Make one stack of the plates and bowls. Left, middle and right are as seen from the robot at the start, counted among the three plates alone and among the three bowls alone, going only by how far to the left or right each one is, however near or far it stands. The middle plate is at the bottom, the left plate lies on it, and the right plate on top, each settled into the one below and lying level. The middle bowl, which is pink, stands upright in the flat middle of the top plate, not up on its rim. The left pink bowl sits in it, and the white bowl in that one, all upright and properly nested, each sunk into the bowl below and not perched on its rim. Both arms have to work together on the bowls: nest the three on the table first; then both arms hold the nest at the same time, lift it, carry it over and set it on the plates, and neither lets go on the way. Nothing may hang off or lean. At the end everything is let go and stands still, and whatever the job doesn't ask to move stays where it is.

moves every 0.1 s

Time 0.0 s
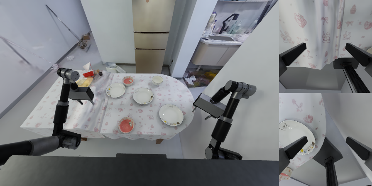C550 R601653328499600500573500432082e590641267 L395650351500600498600500495082e386633286 E500550

L502501502501499500500e501501499 B500500497
R499502498 L507507507503496499500e503503495
R499502498 L513513512506491496500e508506491
L520518518508487495500e513509486
R500501498 L524522521509484494500e517511483
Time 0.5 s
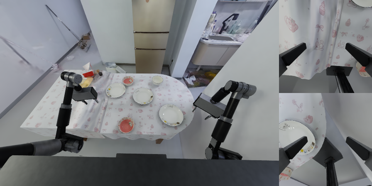C550 R601653328500600500573500432082e590641267 L402656358505599509599493513082e391636281 E500550

R500501498 L527523523511481491500e520512478
L529523525512478490500e522513474
L529522526512476489500e524512473
L528521525512475487500e526511470
L525518523512474486500e527510468
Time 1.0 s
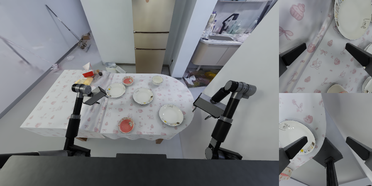C550 R601653328500600500573500432082e590641267 L417667372516591538578465553082e404643267 E500550

L523514520512475485500e527508467
L520511518512476485500e527506467
L515509515511477485500e525504469
L513506511510480486500e523502472
L510503508509482487500e521500475
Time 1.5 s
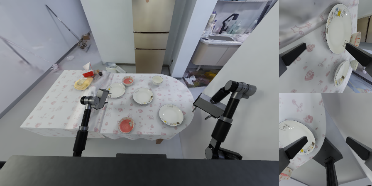C550 R601653328500600500573500432082e590641267 L425671382516575564534435568082e418645251 E500550

L508501506508485488500e518499478
L505500504506489491500e514499483
L504499502505492493500e510499488
L503499501503496496500e505499492
Le500500498
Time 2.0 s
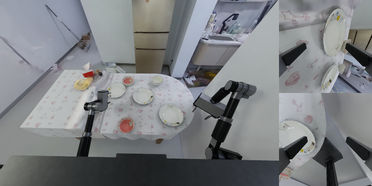C550 R601653328500600500573500432082e590641266 L427672383514568572512427567082e424645243 E500550

hold
L501499502
L501499502
L501498501
L501499501
L501499501
L501498501
L501498501
L502499501
L502499501
L501498502
L501498502
hold
R498503500501499501500e498501497
R491511500503497503500e494504487
R483521499505496506500e489508474
R475528497508495509500e484510462
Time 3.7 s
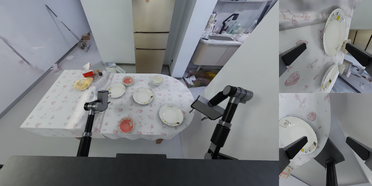C550 R596659329493600507576510436082e586643258 L427672383514568572512426567082e424645243 E500550

R467532495510495511500e480510450
R462532491511496514500e476507442
R460528488513499516500e474503435
R462522486514504517500e472497431
R467515484513508517500e472491431
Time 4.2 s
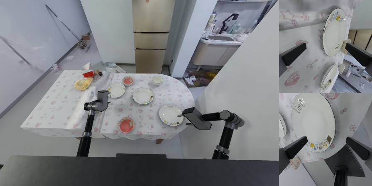C550 R576673326467588534568547445082e572644227 L427672383514568572512426567082e424645243 E500550

R476508482512511516500e473485434
R488502482511513514500e474480438
R498498483509515512500e477477445
R506496484507516509500e479476453
R511497484505514507500e483478462
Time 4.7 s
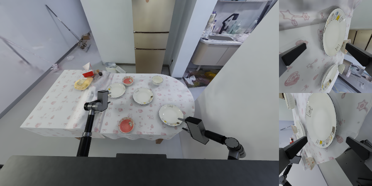C550 R572672320461571559542570443082e560635199 L427672383514568572512426567082e424645243 E500550

R511497487504511505500e488482472
R508499492502507502500e492489484
R502500496e497496495
hold
hold
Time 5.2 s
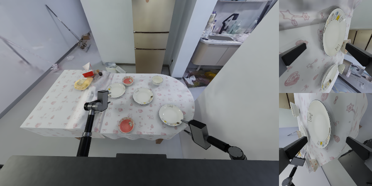C550 R575671316465567565533574442082e557630191 L427672383514568572512426567082e424645243 E500550

hold
hold
R499505502500500500460 L501504502500499500460
R498509504500500500460 L502507504500499500460
R497510504500500500470e524506491 L502508505500500500469e475505502
R497510504500499500482e532507488 L501508505500500500482e466507503
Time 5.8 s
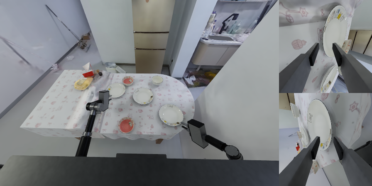C550 R574674319465566566532575442026e561631190 L428675385514567573511426566025e419646244 E500550

R498508501 L499505502
R499506502 L500504502
R498506503e523504493 L501505504e475503504
R498506503e528504491 L501505504e469503505
R499506500 L499504502
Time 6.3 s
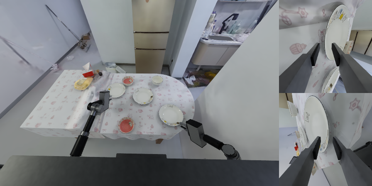C550 R574677320464566566533575443025e571634187 L427677387513567573512426566024e408647246 E500550

R499504502 L500503503
R498504503e513502499 L501504504e484500505
R498504503e516503498 L501504504e480500505
R498504502 L500503503
R498503502 L500502503
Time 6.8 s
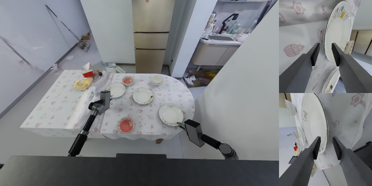C550 R573680321464567566533575442025e574634186 L428679388514567573512426566024e403648248 E500550

R499502502 L500502503
R499502502e510502500 L500503502e489500503
R499501502e512502499 L501501501e486500503
R499502501 L500501501
R499502501 L500502502
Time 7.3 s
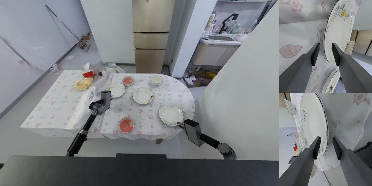C550 R572681322464566566533575442025e577635186 L429680390514567573512426566024e400647249 E500550

R499501501 L500502502
R499501502 L500501502
R499501502 L501501502
R499501502e506501500 L500501502e492499503
R499502501e507501500 L500501502e491499503
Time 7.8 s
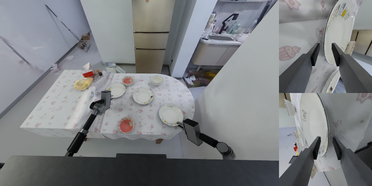C550 R571681323464566566533575442025e578636187 L429681391514567573512426566024e399647250 E500550

R499502501 L500501502
R499501501 L500501501
R499501502 L500501501
R499502502 L501502502
L501502502
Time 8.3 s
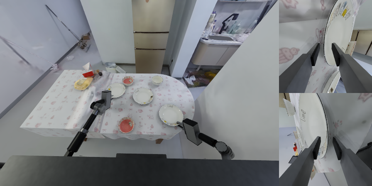C550 R571682324464566566533575442025e579636187 L429682392514567573512426566024e398647251 E500550

R499500501
hold
hold
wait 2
R501502500500501501476 L500501500500500500476
R501503500500501501476 L500503500500501500476
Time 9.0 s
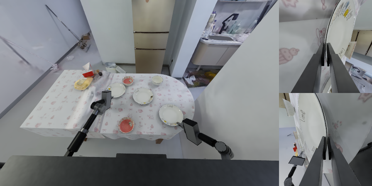C550 R571683324464566566533575442003e579636188 L429682392514567573511426566003e398647251 E500550

R501502499
hold
hold
hold
R500496500 L498494498
R500492500 L497488497
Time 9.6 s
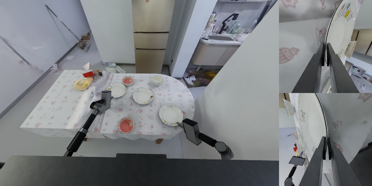C550 R571683324464566566532575442004e579636188 L429682392515567572512426566002e397647252 E500550

R500494500 L498489498
R500494500 L499489499
R500492501 L500486500
R500491501 L500485501
R500493501 L500488501
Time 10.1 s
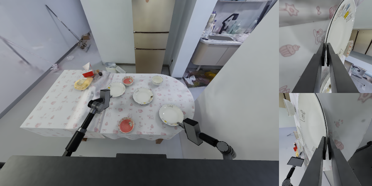C550 R571680323464567565532574441004e579636188 L428676390514568572513427567002e396647252 E500550

R500493501 L500487501
R500491501 L500485500
R500490501e506501500 L500484501
R500492501e506501500 L500487501
R500492500 L500486501
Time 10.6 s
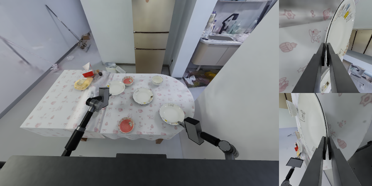C550 R571676323464567565532574441004e580636188 L428670390514568572513427567002e396647254 E500550

R500491500 L500485501
R500490501 L501484501
R500491501 L501486501
R500491501 L500486501
R500491501 L500485501
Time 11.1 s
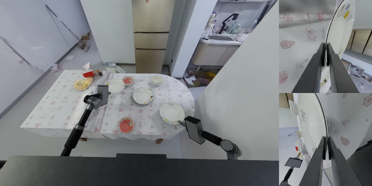C550 R571672323464567565532574441004e580636188 L428664390514568572513427567002e397646256 E500550

R500490501 L500484501
R500492501 L500487501
R500496501 L500492501
R500498500 L500497501
hold
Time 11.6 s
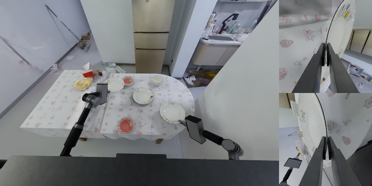C550 R571670324464567565532574441004e580637189 L428659390514568572513427567002e397646259 E500550

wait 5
L515502500500504500498e502499502
L551509500500517501498e501498509
L590517495499530501498e500495518
L607521485499536500498e499493524
L602520477500535499498e499493524
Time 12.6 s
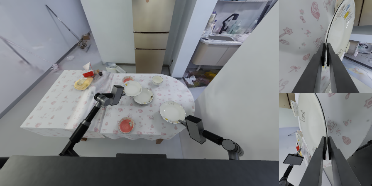C550 R571670323464567565532574441004e580637189 L468666385546568557542427554002e397644265 E500550

L581516475500529499498e500493520
L548510482500518500498e500495513
L517503493501506500498e500498505
L502500499
hold
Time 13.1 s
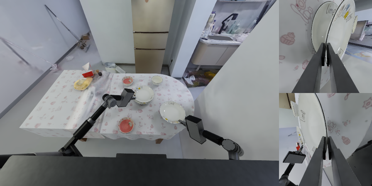C550 R571670323464567565532574441004e580637189 L485670379557568546553426542002e397642270 E500550

hold
hold
hold
L502506502497497499498
L503511504495495498498
L503510504496495498498
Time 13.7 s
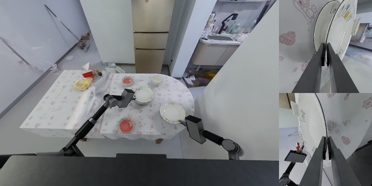C550 R571670324464567565532574441004e580637189 L486673380556569546549427548002e399642270 E500550

L501510502498497499498
L501511500
L501509500
L500506500
L500505500e493499502
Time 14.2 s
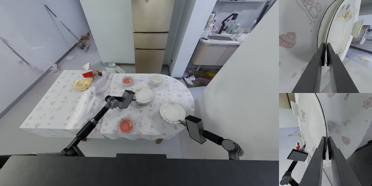C550 R571670324464567565532574441004e580637189 L486678380556569546548428550002e400643269 E500550

L500505500e493499502
L500502499
hold
L500499500500500500514
L500499501500500500510
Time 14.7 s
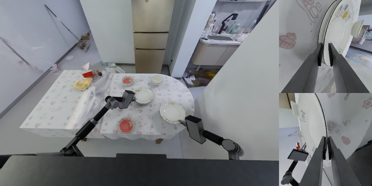C550 R571670324464567565532574441004e580637189 L486678380556568547548427550011e399643270 E500550

L498497499
L495495495
L494494495
L494494495
L494494495
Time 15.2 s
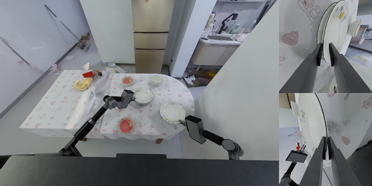C550 R571670324464567565532574441004e580637189 L485674379556568547547427549012e397643269 E500550

L494494495
L496491496
L497489498
L498490498
L499495499
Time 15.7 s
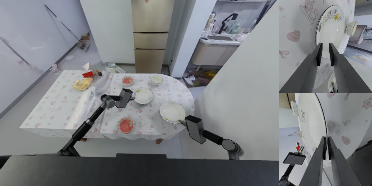C550 R571670324464567565532574441004e580637189 L483669377557568547547427549012e396643269 E500550

hold
hold
hold
L497500501499502502500e497497507
L490497504497509507500e489489526
L479490508496516512500e481477546
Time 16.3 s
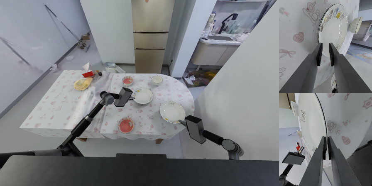C550 R571670324464567565532574441004e580637189 L480669377556574538557433546012e393639276 E500550

L470479510495521515500e476467557
L464471509495522515500e476461557
L466467507497518512500e479463546
L477476505498511507500e486475528
L491490504499504502500e495489511
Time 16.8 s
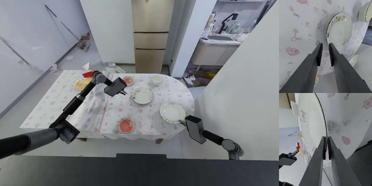C550 R571670324464567565532574441004e580637189 L465657380548586517581449529012e383624299 E500550

L498497501
hold
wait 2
R495500505e500502506
R482501518500499503498e500508519
R464500534500497505498e499515536
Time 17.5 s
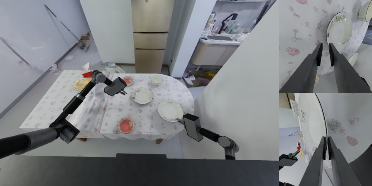C550 R566670329462566565530575441004e580639196 L465656380548586516582450528012e383624299 E500550

R449498547500495505498e499519552
R438494555500494505498e499518563
R433489559501493503498e499515571
R433486558501492500498e500510575
R439485555501493497498e500504575
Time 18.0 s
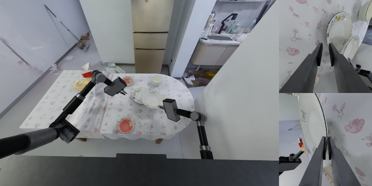C550 R536668356452565559532576443004e580647226 L465657380548586516582450528012e383624299 E500550

R448484550502494495498e500498569
R460486541502496494498e501494558
R473489531502498495498e501493544
R485492519502498497498e501495526
R495496508e500498510
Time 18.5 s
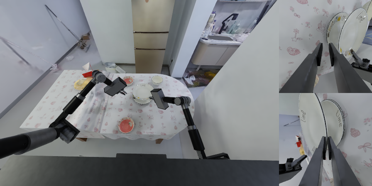C550 R517663375453567558542574448004e581645253 L465657380548586516581450528012e383624299 E500550

R499499502
R500500500
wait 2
R500505501
R499511502
R498514502500501499498
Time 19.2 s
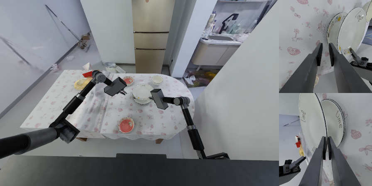C550 R517666376454567558542574448004e581645253 L465657380548586516582450528012e383624299 E500550

R498510501
R498509500
R498512502
R498514502
R499509501499500499498
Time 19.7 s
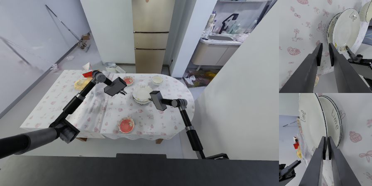C550 R517672377455568558543574447004e580645252 L465657380548586516582450528012e383624299 E500550

R499508500
R499510501
R500510500
R500508499
R500506500
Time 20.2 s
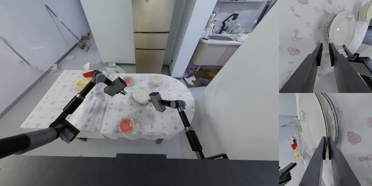C550 R516677377455568558543573447004e580645252 L465657380548586516582450528012e383624299 E500550

R500505500
R500502500
hold
R500499500501501500514
R499499500501501500510
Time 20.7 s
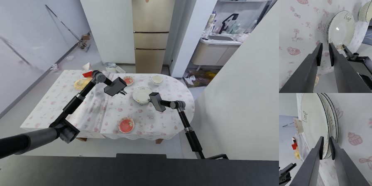C550 R516677378455567559542574448013e580645251 L465657380548586516582450528012e383624299 E500550

R501497497
R504495495
R505494494
R505494494
R505494495
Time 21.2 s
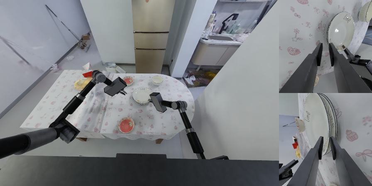C550 R517673375455567559543574448013e581646250 L465657380548586516582450528012e383624299 E500550

R505494495
R504491496
R502488497
R502489498
R501490499
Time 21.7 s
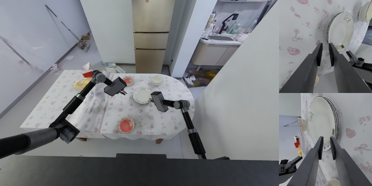C550 R518668373455567559542574448013e582646249 L465657380548586516582450528012e383624299 E500550

R500488500
R500486500
R500490500
R500495500
hold
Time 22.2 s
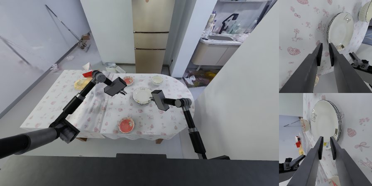C550 R519664373455567559542574448013e581646250 L465657380548586516582450528012e383624299 E500550

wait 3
B504502500
B508505500
B512508500
B515510500
B516511500
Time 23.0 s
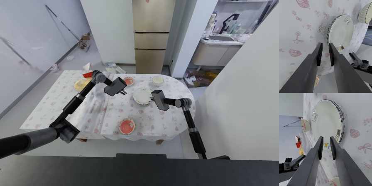C551 R524673369455567559542574448013e586654246 L470665377548586516582450528012e388633295 E500550

B516511500
B516511500
B516511500
B516511500
B516511500
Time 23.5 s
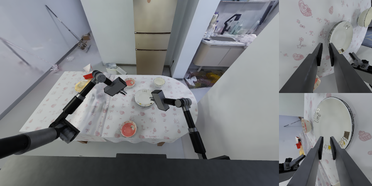C551 R520667369455567559543574448013e583649247 L467660376548586516581450529012e385627294 E500550

B516511500
B516511500
B516511500
B516511500
B516511500
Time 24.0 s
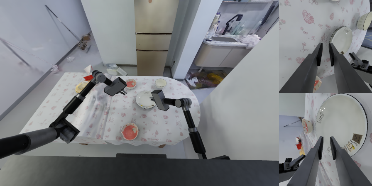C551 R526668373455567559543574448013e589650251 L472661380548586517581450529012e391628298 E500550

B516511500
B516511500
B516511500
B516512500
B516512500
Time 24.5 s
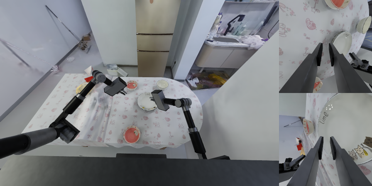C551 R526669366455567559543574448013e589651244 L472662373548586517581450529012e391629291 E500550

B516512500
B516511500
B512508500
B508505500
B504503500
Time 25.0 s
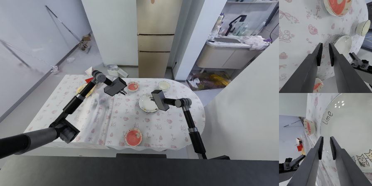C552 R520671366455567559543574448013e582653244 L466664374548586516581450529012e385631292 E500550

hold
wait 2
L499500506501499501500e503499501
L496501520501495502500e512497506
L493503535500491503500e522494511
L492503544499488503500e531490515
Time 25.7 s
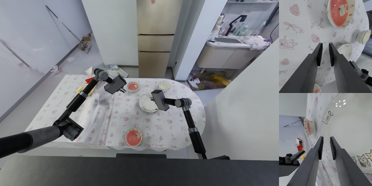C552 R520671366455567559543574448013e582653244 L463666384542588520581453537012e391629295 E500550

L492504546498486504500e538487517
L495507541497487505500e543484517
L501510533496489505500e545481516
L507511522495491506500e544479515
L512511512494493506500e541478512
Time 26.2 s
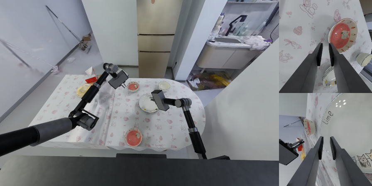C552 R520671366455567559543574448013e582653244 L462672402526594521575466556012e413620303 E500550

L514510504494496504500e535480509
L514507499495498503500e527484506
L510504498497499502500e516490503
L505501500e506496501
hold
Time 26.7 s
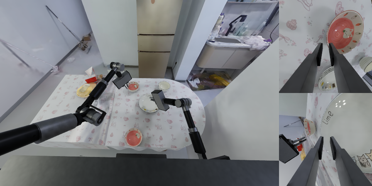C552 R520671366455567559543574448013e582652245 L467675402522596517575473560012e423614305 E500550

hold
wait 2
R508503509498501498500e499498508
R530510530495506494500e495493526
R556513553492512490500e491485545
R571512561488515489500e487476560
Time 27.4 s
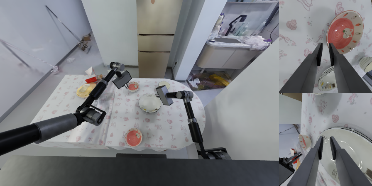C552 R538676381471578556543563435013e580647258 L467675402522596517575473560012e423614305 E500550

R571505558484515490500e484466569
R562499546481514491500e484457571
R544490531481512494500e485453564
R526485518482508497500e487454553
R511483509486504499500e490460539
